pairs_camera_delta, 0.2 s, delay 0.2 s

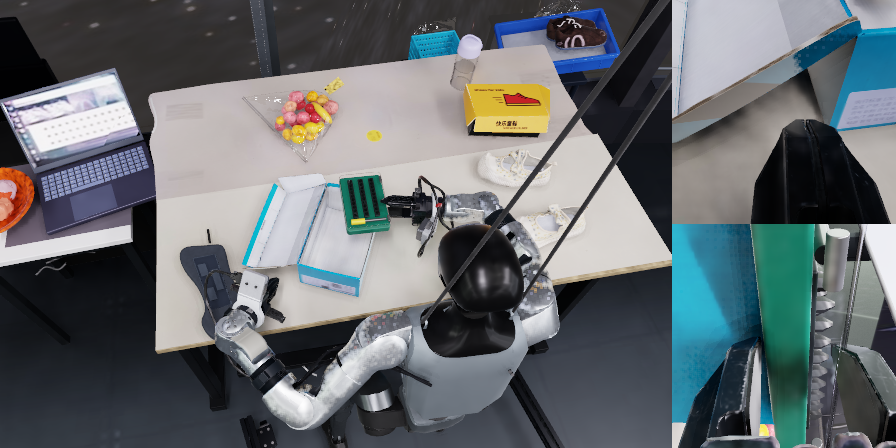R 112 -41 1200, -100 -2 7, -4 -56 -83, 30. L -130 123 1121, 40 -49 78, 91 35 -24, 0. Camera 1088, 0 -55 -84

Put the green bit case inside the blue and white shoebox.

R: position x=-3 y=-10 z=-22 rotation rx=+0.3 ry=+1.5 rz=+0.2 grip=-18 | L: position x=+0 y=+1 z=+0 rotation rx=-0.1 ry=-0.1 rz=+0.0
